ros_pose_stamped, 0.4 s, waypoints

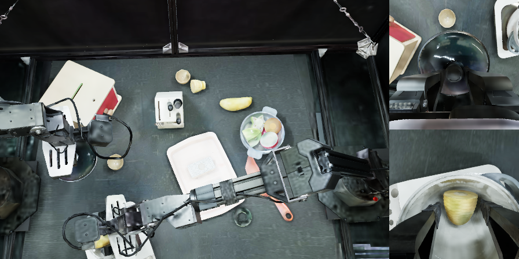R -124 184 65, -12 62 -78, 98 19 0, 43. L 52 244 175, 0 0 -100, -99 -12 0, 25. Camera -215 -23 1007, 36 -2 -93, -4 -100 1
right_pose: {position: {x: -0.1241, y: 0.1842, z: 0.0651}, orientation: {x: -0.599, y: -0.728, z: -0.211, w: 0.259}}
right_gripper: {position: 0.0429}
left_pose: {position: {x: 0.0515, y: 0.2436, z: 0.1754}, orientation: {x: -0.748, y: 0.664, z: 0.000, w: 0.001}}
left_gripper: {position: 0.0254}

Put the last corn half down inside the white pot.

right_pose: {position: {x: -0.1189, y: 0.1744, z: 0.1589}, orientation: {x: -0.590, y: -0.718, z: -0.235, w: 0.285}}
right_gripper: {position: 0.0439}
left_pose: {position: {x: 0.0517, y: 0.2439, z: 0.1756}, orientation: {x: -0.748, y: 0.664, z: -0.001, w: 0.001}}
left_gripper: {position: 0.0000}
